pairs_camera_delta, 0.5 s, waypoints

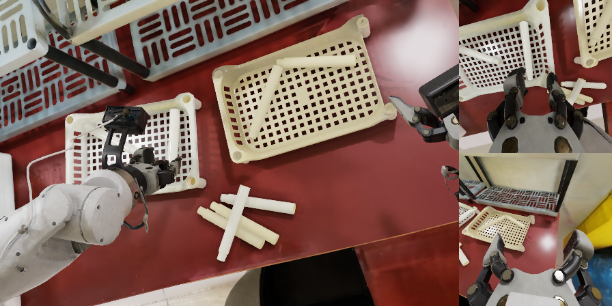R 269 -110 623, -33 -78 54, 82 -52 -25, 120. L -118 18 863, 35 -27 90, 94 5 -35, 40. Camera 857, -35 -14 -93

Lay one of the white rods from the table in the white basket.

L: position x=+108 y=+71 z=-43 rotation rx=-16.3 ry=-1.8 rz=+21.1 grip=+2
